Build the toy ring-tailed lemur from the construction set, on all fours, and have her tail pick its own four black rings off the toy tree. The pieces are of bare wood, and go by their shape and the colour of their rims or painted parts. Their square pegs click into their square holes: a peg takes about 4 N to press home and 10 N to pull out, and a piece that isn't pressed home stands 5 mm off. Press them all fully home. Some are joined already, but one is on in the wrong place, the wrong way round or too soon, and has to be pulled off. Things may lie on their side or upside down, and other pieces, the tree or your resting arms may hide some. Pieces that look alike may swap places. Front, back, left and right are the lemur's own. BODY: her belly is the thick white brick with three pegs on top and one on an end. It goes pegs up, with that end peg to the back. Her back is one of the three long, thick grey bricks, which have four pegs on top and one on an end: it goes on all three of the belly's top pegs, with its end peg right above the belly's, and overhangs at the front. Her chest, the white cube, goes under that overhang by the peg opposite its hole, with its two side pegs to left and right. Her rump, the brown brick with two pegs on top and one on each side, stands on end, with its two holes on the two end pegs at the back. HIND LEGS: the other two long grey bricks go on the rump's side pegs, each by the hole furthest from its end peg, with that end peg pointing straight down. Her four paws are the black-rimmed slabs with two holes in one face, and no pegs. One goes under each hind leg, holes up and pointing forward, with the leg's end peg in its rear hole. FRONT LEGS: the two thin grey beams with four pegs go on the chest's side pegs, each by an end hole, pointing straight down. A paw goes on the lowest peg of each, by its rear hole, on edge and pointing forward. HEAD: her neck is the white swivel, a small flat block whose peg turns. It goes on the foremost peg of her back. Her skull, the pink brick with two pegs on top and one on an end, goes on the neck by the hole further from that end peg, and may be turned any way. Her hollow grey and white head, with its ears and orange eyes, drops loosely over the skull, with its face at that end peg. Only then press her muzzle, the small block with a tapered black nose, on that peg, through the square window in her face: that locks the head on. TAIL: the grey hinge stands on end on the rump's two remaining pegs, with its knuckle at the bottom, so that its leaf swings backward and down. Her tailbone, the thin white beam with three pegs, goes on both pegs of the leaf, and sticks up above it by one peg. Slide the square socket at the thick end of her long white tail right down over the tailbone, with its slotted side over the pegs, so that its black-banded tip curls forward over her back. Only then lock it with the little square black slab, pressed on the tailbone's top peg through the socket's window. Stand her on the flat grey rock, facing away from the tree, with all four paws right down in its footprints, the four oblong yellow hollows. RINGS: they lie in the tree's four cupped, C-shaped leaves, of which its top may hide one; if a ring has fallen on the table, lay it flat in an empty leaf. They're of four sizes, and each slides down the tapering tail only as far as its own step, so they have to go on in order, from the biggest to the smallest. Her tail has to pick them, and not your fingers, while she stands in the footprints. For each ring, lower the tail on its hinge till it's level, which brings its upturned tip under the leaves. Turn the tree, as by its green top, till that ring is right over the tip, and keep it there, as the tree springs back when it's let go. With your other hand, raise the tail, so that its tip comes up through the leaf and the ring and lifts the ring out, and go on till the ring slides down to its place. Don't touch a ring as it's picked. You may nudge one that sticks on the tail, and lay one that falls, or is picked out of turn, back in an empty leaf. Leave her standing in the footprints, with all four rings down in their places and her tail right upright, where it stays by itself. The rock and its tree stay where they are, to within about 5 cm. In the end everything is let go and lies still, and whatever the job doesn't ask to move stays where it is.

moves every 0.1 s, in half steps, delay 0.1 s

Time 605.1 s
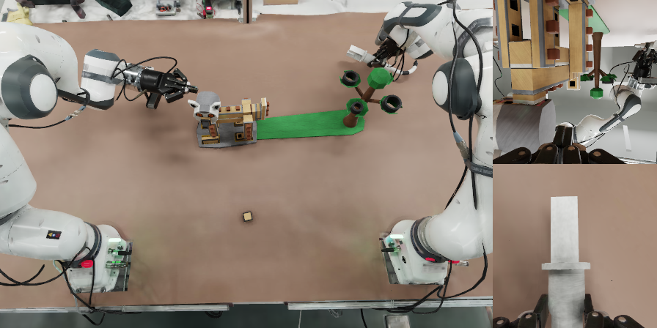C570 R626747450472593524542489590035e623624335 L459710390598500479521500598001e381619327

R366378506523462468490
R353386507529458462490
R351390505530456459490
R356390503532456459490
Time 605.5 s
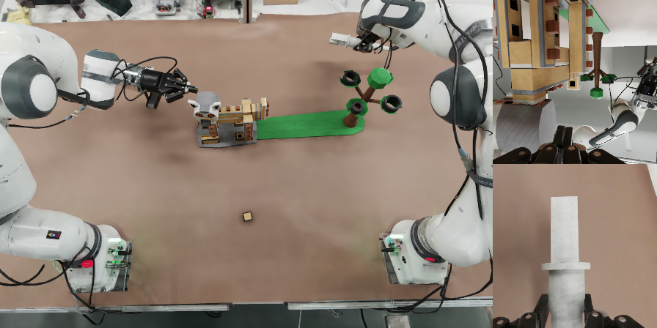C570 R604729455479592532518471594035e616618327 L459710390598500479521500598001e381619327

R363388503534456458490
R366386494536454457490
R365384485537452455490
R365388464538450452490
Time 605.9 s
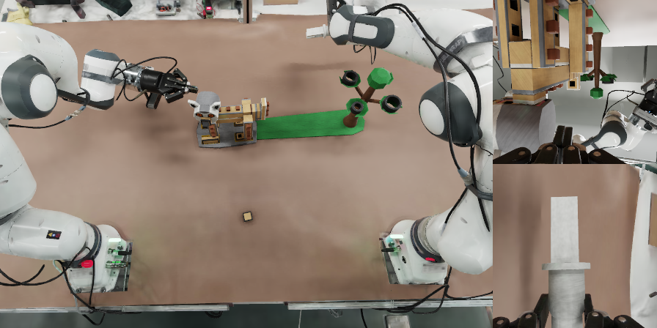C570 R579713457489589545485454587035e607615319 L459710390598500479521500598001e381619327

R365390445539450450490
R368396423541450449490
R370400407543448448490
R379406391542450446490
